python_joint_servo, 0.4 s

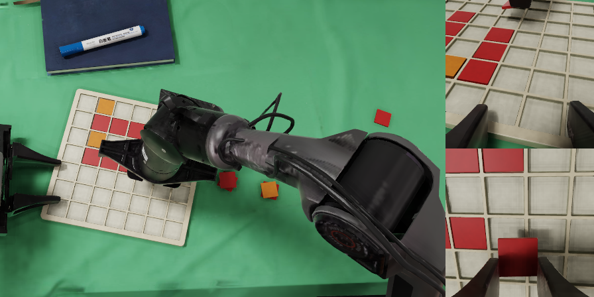R joints 52 116 -68 1 40 63, 233 -4 38, 3 12 -99, -22 -97 -12, 24. L joints 13 138 -36 98 -69 8, 228 147 16, 3 -94 -35, -100 -4 2, 50. Camera 2 -6 865, 31 -12 -94, -4 -99 11
right.servo_j([0.899, 2.029, -1.178, 0.012, 0.696, 1.106])
right.gripper.move(0.024)
left.servo_j([0.223, 2.406, -0.635, 1.705, -1.208, 0.133])
left.gripper.move(0.050)

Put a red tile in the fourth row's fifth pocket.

right.servo_j([0.928, 2.117, -1.266, 0.006, 0.699, 1.150])
right.gripper.move(0.017)
left.servo_j([0.226, 2.417, -0.644, 1.688, -1.088, 0.137])
